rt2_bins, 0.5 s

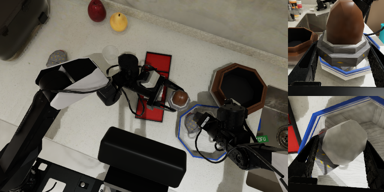R 338 -167 73, 43 27 -86, -16 -92 -37, 61. L 346 -50 168, -10 -99 7, -99 10 2, 64. Camera 156 0 781, 27 8 -96, 32 -95 1

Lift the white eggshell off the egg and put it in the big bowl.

0 128 127 168 129 133 124 104 128 128 128 128 128 128 129
